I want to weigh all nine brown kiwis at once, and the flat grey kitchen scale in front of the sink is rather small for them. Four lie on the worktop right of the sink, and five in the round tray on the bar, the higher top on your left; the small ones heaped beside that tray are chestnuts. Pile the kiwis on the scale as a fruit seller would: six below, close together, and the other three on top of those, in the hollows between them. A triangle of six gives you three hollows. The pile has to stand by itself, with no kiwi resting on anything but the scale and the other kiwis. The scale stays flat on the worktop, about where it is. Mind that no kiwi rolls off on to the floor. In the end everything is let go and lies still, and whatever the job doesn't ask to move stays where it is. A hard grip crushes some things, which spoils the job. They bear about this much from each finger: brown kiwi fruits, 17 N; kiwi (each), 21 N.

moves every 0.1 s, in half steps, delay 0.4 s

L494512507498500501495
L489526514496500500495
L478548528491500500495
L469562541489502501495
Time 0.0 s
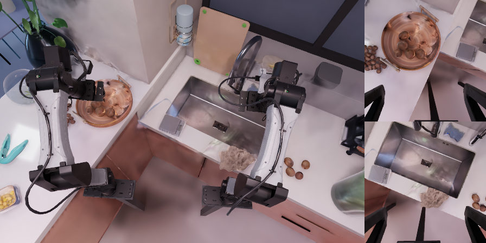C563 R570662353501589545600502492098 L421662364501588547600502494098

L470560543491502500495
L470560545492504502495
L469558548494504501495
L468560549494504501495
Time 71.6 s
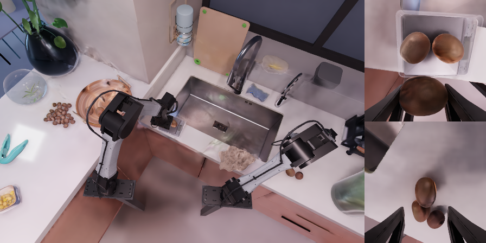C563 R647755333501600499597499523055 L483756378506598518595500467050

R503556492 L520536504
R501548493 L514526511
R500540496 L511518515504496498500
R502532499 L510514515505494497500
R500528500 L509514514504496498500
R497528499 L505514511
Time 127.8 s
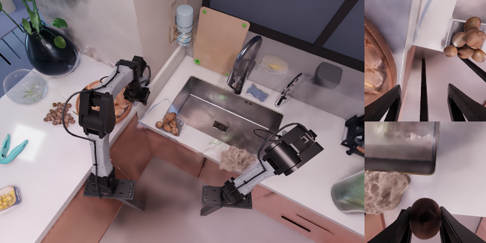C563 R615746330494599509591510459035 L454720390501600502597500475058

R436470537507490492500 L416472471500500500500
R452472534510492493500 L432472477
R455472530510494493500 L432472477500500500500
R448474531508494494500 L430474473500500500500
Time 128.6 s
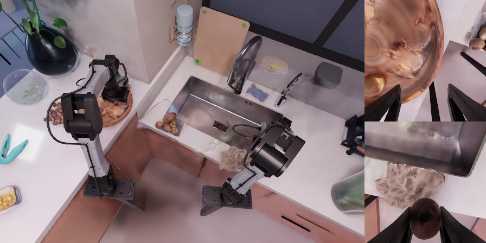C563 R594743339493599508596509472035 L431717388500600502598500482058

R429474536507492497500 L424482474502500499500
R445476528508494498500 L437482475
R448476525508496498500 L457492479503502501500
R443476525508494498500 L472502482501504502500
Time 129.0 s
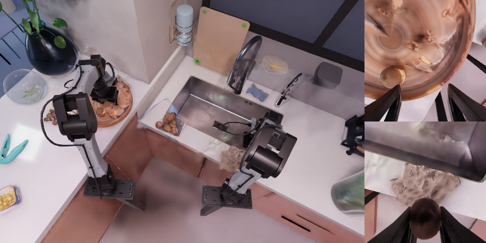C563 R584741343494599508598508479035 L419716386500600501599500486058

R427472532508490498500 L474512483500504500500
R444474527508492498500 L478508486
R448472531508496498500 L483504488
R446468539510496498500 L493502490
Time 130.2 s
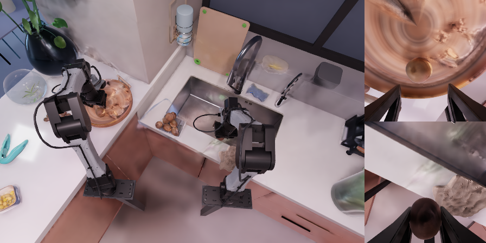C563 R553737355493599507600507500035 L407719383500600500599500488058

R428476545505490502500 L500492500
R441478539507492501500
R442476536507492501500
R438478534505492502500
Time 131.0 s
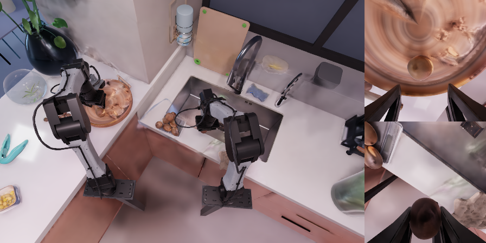C563 R532735363492599506599507514035 L406718383500600502599500487058

R422478541504488503500
R438478532505490502500
R439484529504490503500
R439490531504488503500
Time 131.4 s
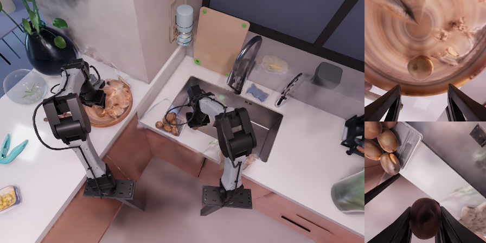C563 R521734368492599506598507520035 L406718383500600502599500487058

R424494540504486503500
R439492531504488503500
R449506524504488503500
R463518520504488503500
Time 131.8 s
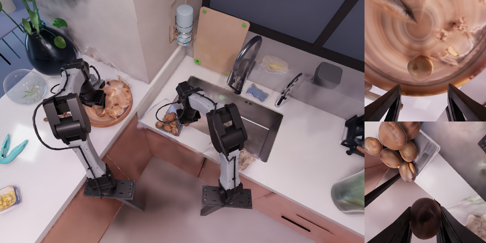C563 R510734372491599505596507527035 L406718383500600502599500487058

R464528522504488505500
R464526526506486504500
R464512526510486506500
R466502532511488508500
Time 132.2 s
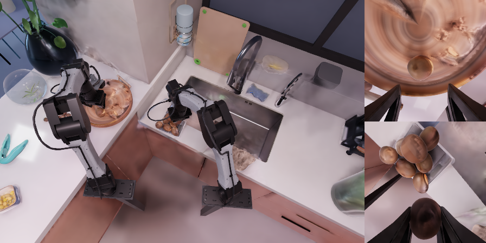C563 R501737375491600504594507534035 L406718383500600502599500487058

R473498531511490510500
R476500529511490508500
R479502526511490508500
R478502524509490509500
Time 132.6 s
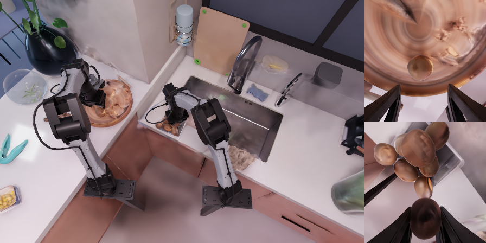C563 R498744375493600500593507537035 L406718383500600502599500487058

R478502524509492509500
R477502522509492509500
R479496521508492507500
R479490521509492509500
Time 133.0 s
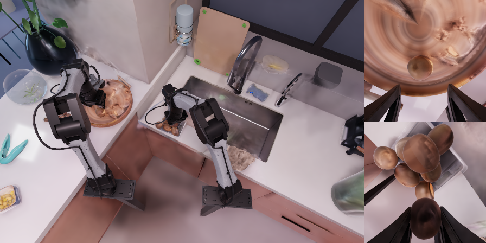C563 R497747377492600501592507539035 L406718383500600502599500487058

R481484520509494509500
R481482520509494509500
R483482519508494507500
R483482519508494507500
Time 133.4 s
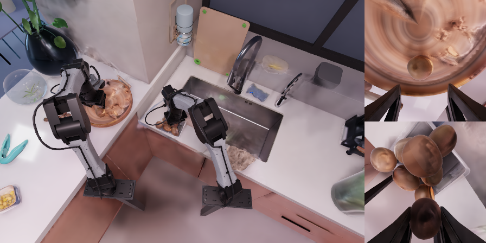C563 R496749377492600501591507540035 L406718383500600501599500487058

R484484517508496507500
R488488512505498506500
R492490506
R495492504
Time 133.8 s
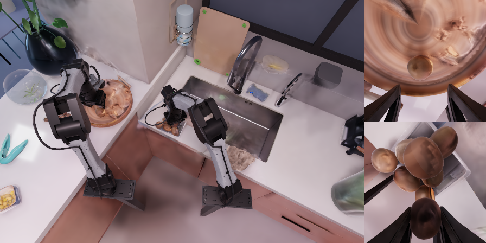C563 R496749378492600502591507541035 L406718383500600501599500487058

R497492504
R499492503
R500494500
R500494500
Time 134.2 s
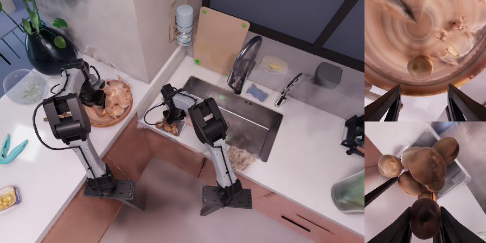C563 R494748379489599504590508543035 L406718383500600501599500487058

R500494500
R500494500
R500494500
R500494500
R500494500
R500494500
R500496500
R501496502
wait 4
R495514498 L496518500
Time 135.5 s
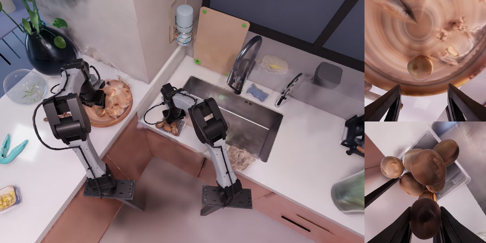C563 R494747379489599504590508543035 L406718383500600501599500487059

R489526496 L492536497
R488538497 L489552496
R489546496 L489562496
R497550493 L492552502
R503556492494502496500 L494542507
R507562488493502494500 L495534509
R509566487490502494500 L498534505
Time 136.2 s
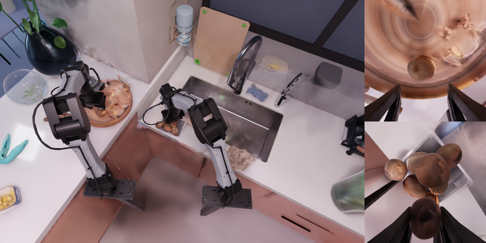C563 R492747380487599506589509544035 L405722381500600500599500488059

R510568484490502494500 L499534503
R510564484490502494500 L500530500
R510560484490502494500 L498528501
R510558484490502494500 L500528500
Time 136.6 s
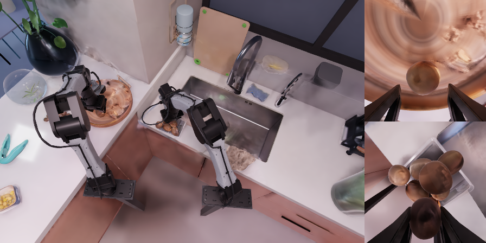C563 R490748381486599509589509544035 L404727382500600501599500488059

R510560484490502494500 L499528498
R510556484490502494500 L499524498
R510554484490502494500 L499518498
R510550484493502494500 L499514498
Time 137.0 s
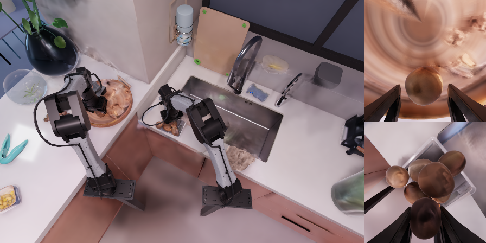C563 R490750382486599508589509544035 L404730382500600501599500488059

R510550484493502494500 L500512496
R510550484493502494500 L500512496
R512548483490502494500 L500510496
R510544484490502494500 L501508497
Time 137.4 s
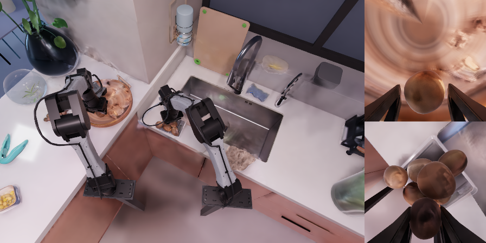C563 R490751381486599508589509544035 L404732383500600501599500488059

R510530489493502494500 L500504500
R505512496
R505508496
R505508496
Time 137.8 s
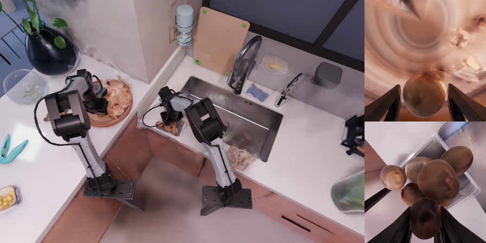C563 R491754381487599506589509544035 L404733382500600501599500488059

R505508496
R503508496
R503508496
R503508496
R503506496
R503506496
R503506496
R503506496
R502506495
R500506496
R500504496
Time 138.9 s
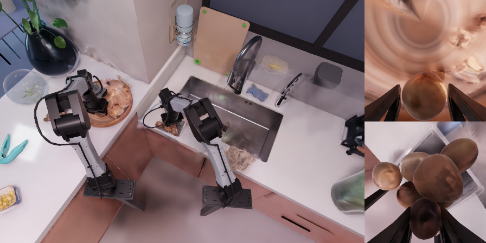C563 R491756380488599505590508543035 L404733382500600501599500487059

R500504496
R500504496
R500504496
R500504496 L504500505
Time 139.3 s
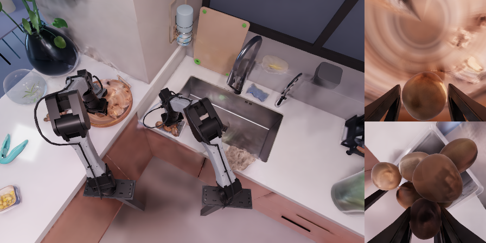C563 R491756380489599506590508543035 L404733382500600501599500487059

R500504496 L509498509
R500504496 L510498511
R500504496 L505496511
R500504496 L505494511
R500504496 L506494508
R500504496 L506496508
R500504496 L505496506
R500504496 L505496506
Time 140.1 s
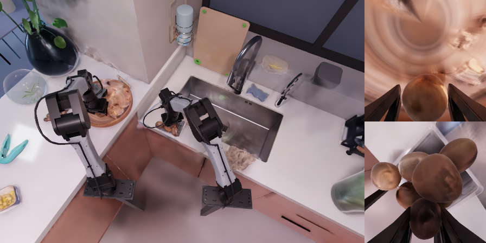C563 R491756380489599506590508543035 L404734382500600501599500487059

R500504496 L504498505
R500504496 L503498501
R500504496
R500504496
R500504496
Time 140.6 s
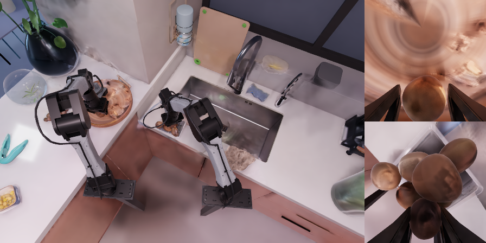C563 R491756380489599506590508543035 L404733383500600501599500487059

R500504496
R500504496
R500504496498500501514 L501500497500500500495
R500504496498500501507 L501500497500500500495
L501500497500500500495
R495486503 L501500497500500500495
